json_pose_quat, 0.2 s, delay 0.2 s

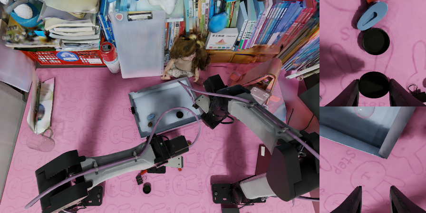R 277 -220 78, 0 0 -100, 66 -76 0, 30. L 123 2 47, -1 2 -100, -100 4 1, 31. Camera 48 -6 822, 37 -1 -93, -2 -100 0
{"right": {"position": [0.277, -0.220, 0.078], "rotation": [0.000, 0.937, 0.350, 0.001], "gripper": 0.030}, "left": {"position": [0.123, 0.002, 0.047], "rotation": [0.004, -0.693, 0.721, 0.010], "gripper": 0.031}}

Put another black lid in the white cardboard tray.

{"right": {"position": [0.276, -0.221, 0.078], "rotation": [0.000, 0.937, 0.350, -0.002]}, "left": {"position": [0.124, -0.001, 0.060], "rotation": [0.003, -0.694, 0.720, 0.001], "gripper": 0.018}}
